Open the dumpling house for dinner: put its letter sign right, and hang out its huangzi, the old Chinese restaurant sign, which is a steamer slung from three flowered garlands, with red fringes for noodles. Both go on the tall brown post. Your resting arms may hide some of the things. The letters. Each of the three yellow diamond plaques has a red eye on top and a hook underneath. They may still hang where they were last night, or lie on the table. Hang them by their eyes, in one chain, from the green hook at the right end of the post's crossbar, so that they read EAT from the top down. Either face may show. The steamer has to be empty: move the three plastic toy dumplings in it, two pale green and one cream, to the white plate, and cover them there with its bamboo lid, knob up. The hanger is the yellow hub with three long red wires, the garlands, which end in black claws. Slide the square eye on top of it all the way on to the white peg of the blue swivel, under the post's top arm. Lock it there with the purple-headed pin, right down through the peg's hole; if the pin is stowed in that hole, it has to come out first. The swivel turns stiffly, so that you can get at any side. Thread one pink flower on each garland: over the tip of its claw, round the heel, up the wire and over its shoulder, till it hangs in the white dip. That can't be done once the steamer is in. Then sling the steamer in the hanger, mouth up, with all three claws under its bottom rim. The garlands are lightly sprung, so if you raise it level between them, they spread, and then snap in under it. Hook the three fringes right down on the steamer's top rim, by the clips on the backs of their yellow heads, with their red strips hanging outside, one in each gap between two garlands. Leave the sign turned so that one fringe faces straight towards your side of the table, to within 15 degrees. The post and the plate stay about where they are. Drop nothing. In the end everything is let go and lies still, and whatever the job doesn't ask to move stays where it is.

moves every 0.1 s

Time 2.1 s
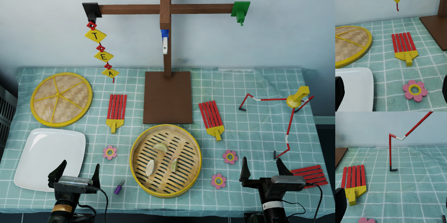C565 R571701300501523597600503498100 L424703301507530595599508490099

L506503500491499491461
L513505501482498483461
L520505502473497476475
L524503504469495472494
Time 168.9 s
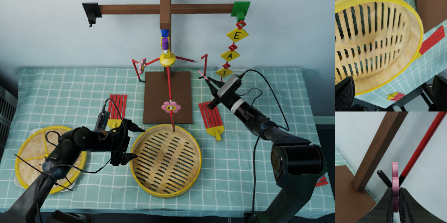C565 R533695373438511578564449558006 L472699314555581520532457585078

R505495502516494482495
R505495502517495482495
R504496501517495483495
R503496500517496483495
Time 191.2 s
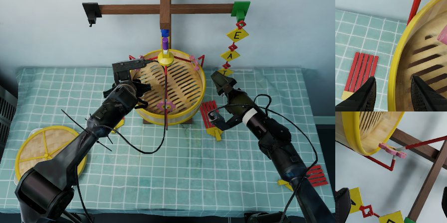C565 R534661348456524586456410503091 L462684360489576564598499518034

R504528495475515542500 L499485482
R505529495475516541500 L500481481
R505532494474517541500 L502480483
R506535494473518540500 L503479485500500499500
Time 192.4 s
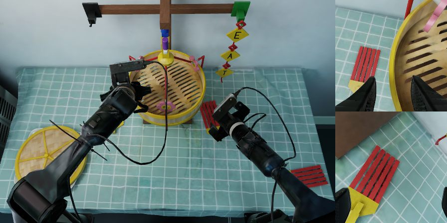C565 R545705341486574566574463557091 L463675353488576564598500518034

R500544493474533523500
R499544493474534523500
R498542496477530519500
R499540499479526515500
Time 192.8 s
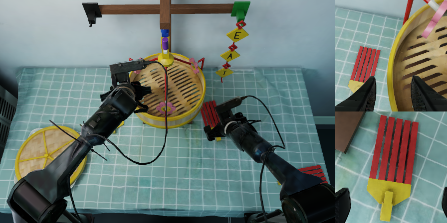C565 R544720338489587548595495532091 L463675353488576564598500518034

R499526500487517509500
R499512501494509504500
R499502501498503502500
R499499502
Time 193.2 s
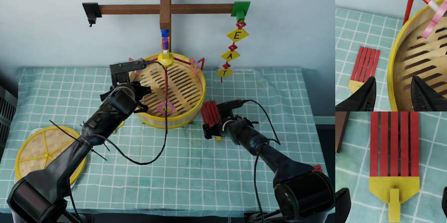C565 R544725338489591541598503521091 L463675353488576564598500518034

hold
hold
hold
hold
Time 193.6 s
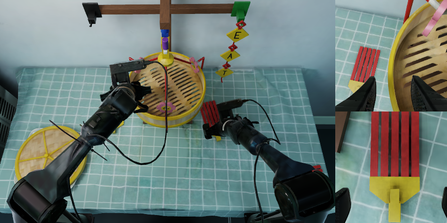C565 R544725338489591541598503521091 L463675353488576564598500518034

hold
hold
hold
hold
R498510506502501500500
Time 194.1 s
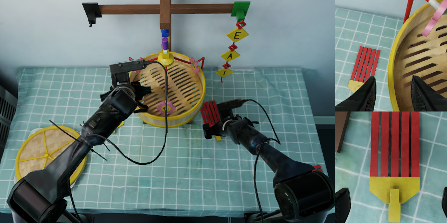C565 R544726338489591541598503521091 L463675353488576564598500518034

R497518511502502501500
R497517511502502501500
R497516508
R498515506
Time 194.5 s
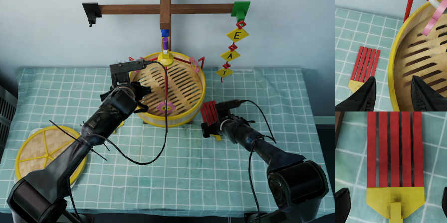C565 R544731341489590542598503519091 L463675353488576564598500518034

R498513505
R498511504
R498510504
R498509504
